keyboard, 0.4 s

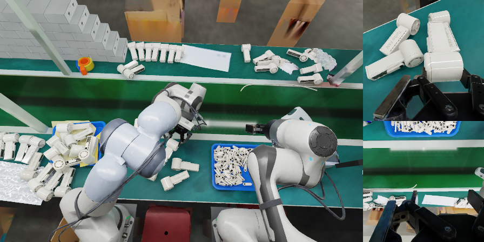R 330 708 333, 0 86 50, -100 -1 1, 88. L -21 1020 382, -38 70 -61, -84 2 54, 58. Camera 1114, 2 89 45, 100 -2 0

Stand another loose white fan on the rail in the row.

L> a42 r60 s10 i7 e8 l13 x40
